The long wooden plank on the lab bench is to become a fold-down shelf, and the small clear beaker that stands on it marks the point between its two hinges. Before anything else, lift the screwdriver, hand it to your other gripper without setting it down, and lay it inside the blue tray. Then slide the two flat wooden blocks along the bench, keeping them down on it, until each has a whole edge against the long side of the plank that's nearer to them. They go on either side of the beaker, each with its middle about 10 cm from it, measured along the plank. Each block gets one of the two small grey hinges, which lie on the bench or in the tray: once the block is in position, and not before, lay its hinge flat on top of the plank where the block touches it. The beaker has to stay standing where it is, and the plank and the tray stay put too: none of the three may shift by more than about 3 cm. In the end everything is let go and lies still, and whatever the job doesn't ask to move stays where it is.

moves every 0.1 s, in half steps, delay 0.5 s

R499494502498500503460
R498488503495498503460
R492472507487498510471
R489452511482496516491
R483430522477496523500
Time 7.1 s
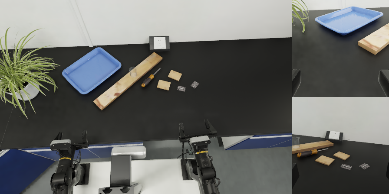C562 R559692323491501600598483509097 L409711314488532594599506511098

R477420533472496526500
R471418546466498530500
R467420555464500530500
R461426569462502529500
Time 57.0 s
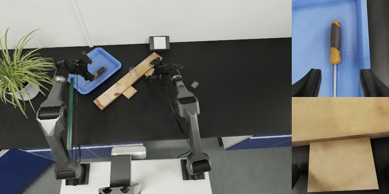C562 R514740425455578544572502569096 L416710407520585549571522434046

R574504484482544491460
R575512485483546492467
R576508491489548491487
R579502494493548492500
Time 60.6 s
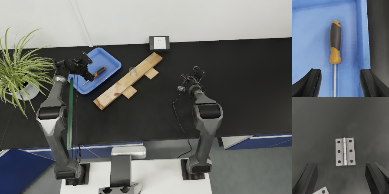C562 R578730396537579549576505435050 L416710407520585549571522434046

R502508497
R501508496
R500506497
R500504497
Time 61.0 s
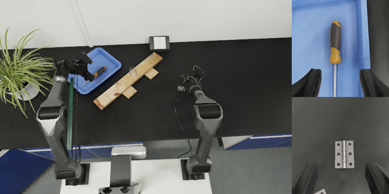C562 R579729397539577550578502437050 L416710407520585549571522434046

hold
hold
hold
hold
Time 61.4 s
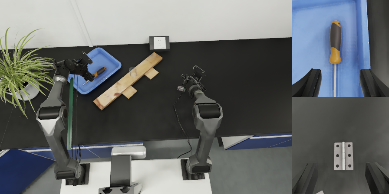C562 R579730397539577550578501437050 L416710407520585549571522434046

R503506505
R509512512
R517526524
R527532534
R529532538
R526530535504502501500
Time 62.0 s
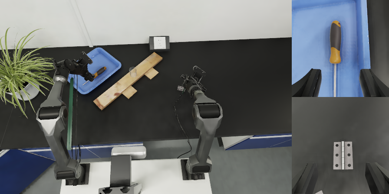C562 R579730397539577550578501437050 L416710407520585549571522434046

R516522528
R510516523506500502500
R505510517506500502500
R503512510
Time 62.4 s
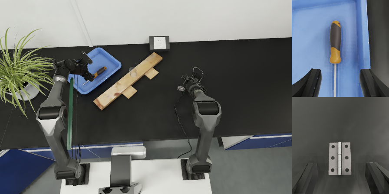C562 R583737399541578547577498436050 L416710407520585549571522434046

R502510504
R502510501
R502510501499500502474
R502510501499500502474
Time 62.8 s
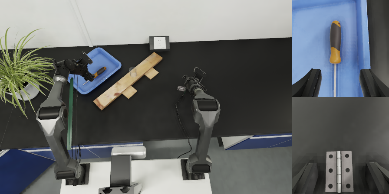C562 R585740402541577548577500436050 L416710407520585549571522434046

R503510500499500502487
R501510498499500502492
R501510498499500502492
R501510498499500502492
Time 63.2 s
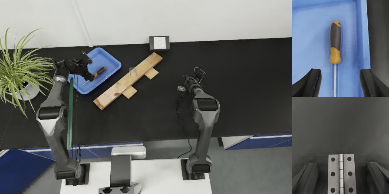C562 R585740403541577550577501436038 L416710407520585549571522434046

R501504498
R500498497
R498484496
R496470492
R478452485497494500490
R462434483497490500490
R445424477497482500490
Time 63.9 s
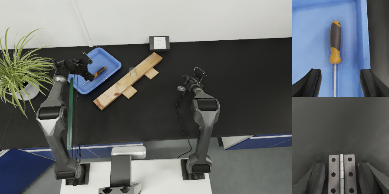C562 R585740403541577550577501436032 L416710407520585549571522434046

R427422476497476500490
R420428475497472500490
R417436476497468500490
R416442474497466500490
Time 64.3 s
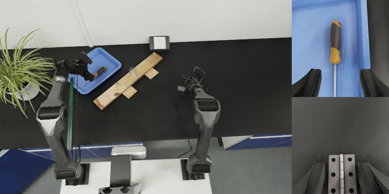C562 R583738401539579548578499438032 L416710407520585549571522434046

R417446473497466500490
R412452479499466502490
R407456482498464503490
R415462489500466503490
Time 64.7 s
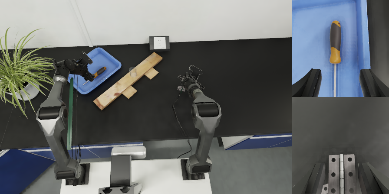C562 R573729397532581550586497449032 L416710407520585549571522434046

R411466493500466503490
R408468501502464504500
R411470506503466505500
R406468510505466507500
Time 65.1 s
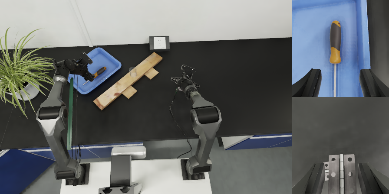C562 R560724394523583551594494466032 L416710407520585549571522434046

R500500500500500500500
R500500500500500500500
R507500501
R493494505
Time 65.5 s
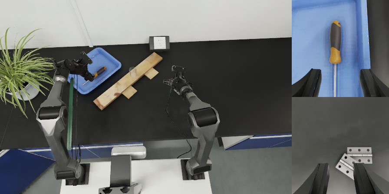C562 R548722392513585552599494485022 L416710407520585549571522434046

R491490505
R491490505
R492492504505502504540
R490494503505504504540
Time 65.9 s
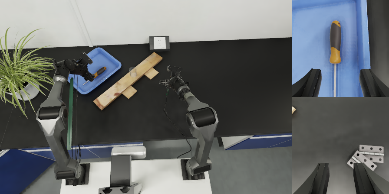C562 R546723392512585550599493488022 L416710407520585549571522433046

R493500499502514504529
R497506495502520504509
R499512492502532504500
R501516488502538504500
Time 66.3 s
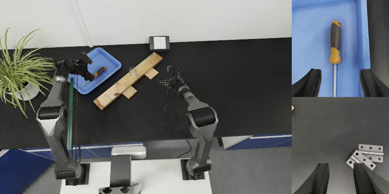C562 R546723392512586550599492489036 L416710407520585549571522433046

R503518487503542502500
R506516487504542501500
R505510491506532499500
R506506492507532498500
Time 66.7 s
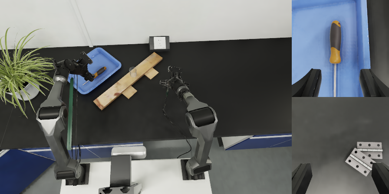C562 R546724391516586549597494478064 L416710407520585549571522433046

R510506490510536497500
R513506490514540496500
R515504491517542495500
R515502494517536495500
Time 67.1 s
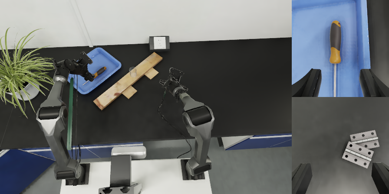C562 R547727388526585546590496456064 L416710407520585549571522433046

R515498494515532494500
R514496496511524493500
R512494494508516493500
R511494496503510492500
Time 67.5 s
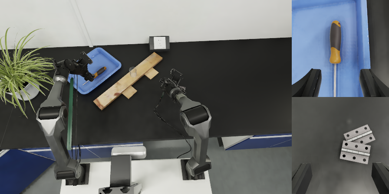C562 R547729388535582545580500439064 L416710407520585549571522433046

R511492496502504491500
R511492496500502490500
R511492496500502490500
R509492495499502492500
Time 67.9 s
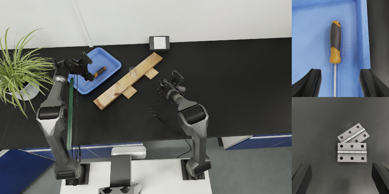C562 R547730387541579545570505428064 L416710407520585549571522433046

R508494496499502494500
R505496497
R503496500
hold
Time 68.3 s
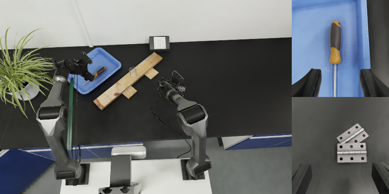C562 R548729387542578546569505428064 L416710407520585549571522433046

hold
hold
hold
R505504504
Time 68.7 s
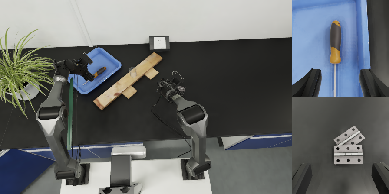C562 R549729387544578545568503427064 L416710407520585549571522433046

R511512509
R522528517500500497500
R533546526
R537552527
R533548526499498502500
R522540520
R514534514
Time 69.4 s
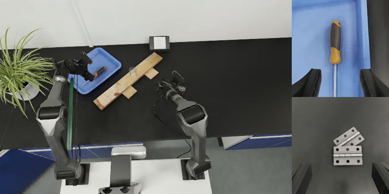C562 R549730387545577545569502427064 L416710407520585549571522433046

R505526509
R503518505
R502512504
R503510502
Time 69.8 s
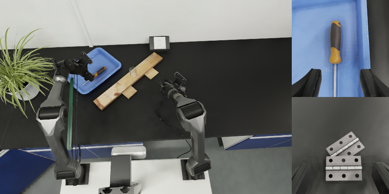C562 R555738390546577544569500427064 L416710407520585549571522433046

R503510500500502503475
R504510498499502502475
R504510498499502502487
R504508498499502502492
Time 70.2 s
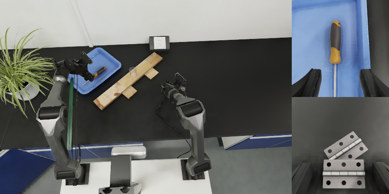C562 R555740391546577545569500428064 L416710407520585549571522433046

R504508498499502502492
R504508498499502502492
R502502497
R500496497
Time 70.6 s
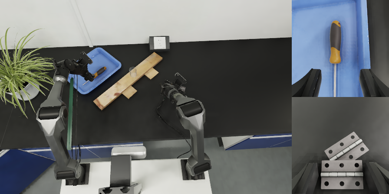C562 R555740392546577545569501428049 L416710407520585549571522433046

R497482495
R495468493
R481452492496494502490
R468434495492486501490
R443428504489474501490
R425432507486466502490
R413440507483458505490
R407446505483454505490
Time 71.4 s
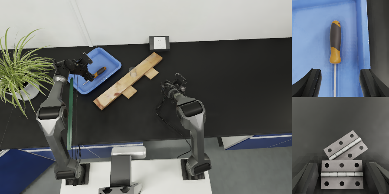C562 R555740390545578543569500428049 L416710407520585549571522433046

R405448507487450507490
R403450507489448507490
R399456509493448509490
R396460509494448511490
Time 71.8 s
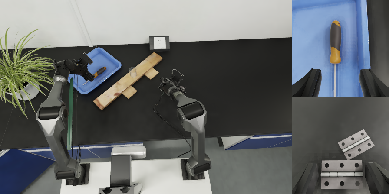C562 R547732392538582542579495439049 L416710407520585549571522433046

R393468513497448510490
R390474513499446512490
R389476512501446511490
R387472510503446512490
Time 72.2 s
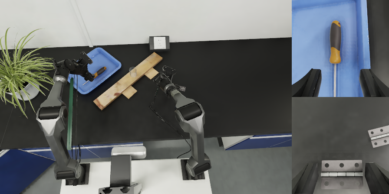C562 R535727393525587542592492462049 L416710407520585549571522433046

R386468509506446515490
R386462509508446516490
R384462508512446517490
R383462510514446518490
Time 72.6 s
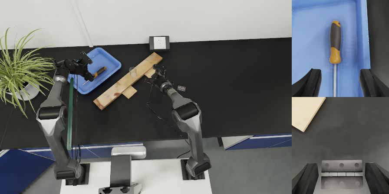C562 R522727395511590542599493488049 L416710407520585549571522433046

R381464508515446520490
R376462512518446522490
R376462512523448523490
R378462513526450525490
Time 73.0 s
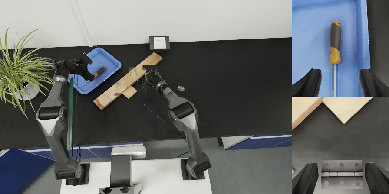C562 R508727396497591541599496516049 L416710407520585549571522433046

R403456513523466523490
R409452512524470524490
R413448513524474524490
R413446513524474524490
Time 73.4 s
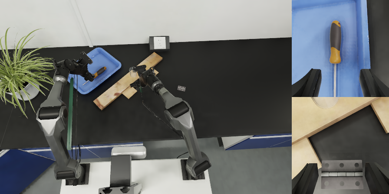C562 R494729396483591538590499543049 L416710407520585549571522433046

R423444513521480525490
R429440513520484523490
R434438512520486523490
R436438513520488523490
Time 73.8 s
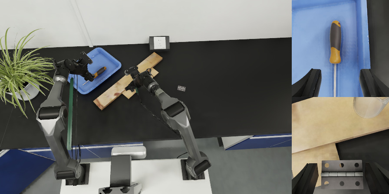C562 R485732396472588538581500559049 L416710407520585549571522433046

R439436513520488523490
R439436513519490525490
R447434512519494525490
R447434512519494525490
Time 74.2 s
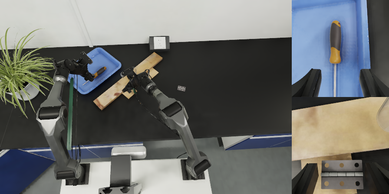C562 R479733396466587537574500568049 L416710407520585549571522433046

R444434512519494525490
R449436510515494522490
R454436510515498522490
R459434511514500521490
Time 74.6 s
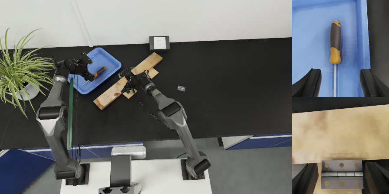C562 R475733396463585536569499572049 L416710407520585549571522433046

R459432511514502521490
R461432510514502521490
R461432510514502521490
R467438510512502520490
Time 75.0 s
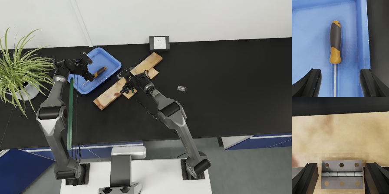C562 R473734397460584537567499575049 L416710407520585549571522433046

R475448509509500515490
R488468506505500509490
R495488503
R502498501
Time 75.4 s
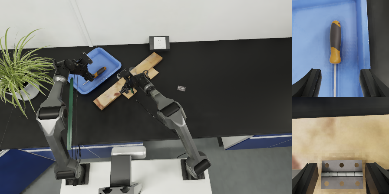C562 R471732397458583538567500574049 L416710407520585549571522433046

R503504500
R503504500
R503504500
R503504500
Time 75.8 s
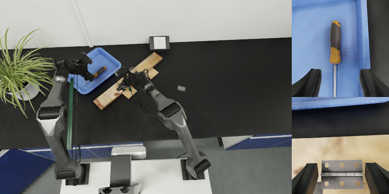C562 R468725398453578541567501574049 L416710407520585549571522433046

R503504500
hold
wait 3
R499508504
R496514505
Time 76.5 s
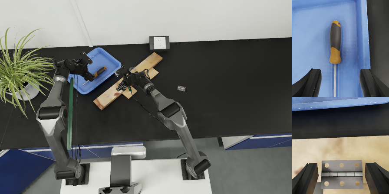C562 R468726398453578541567501574049 L416710407520585549571522433046

R494530508
R491544511
R491550511
R490546510
R491536505
R492528504
R493520502
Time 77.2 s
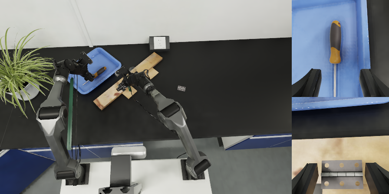C562 R468728399453578542567501574049 L416710407520585549571522433046

R494518501
R494516498
R495514496
R495512496501500498514
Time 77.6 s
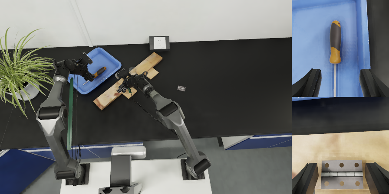C562 R467734400453578542567501574049 L416710407520585549571522433046

R495510496501500498513
R495510496498498499509
R497508495
R500506497
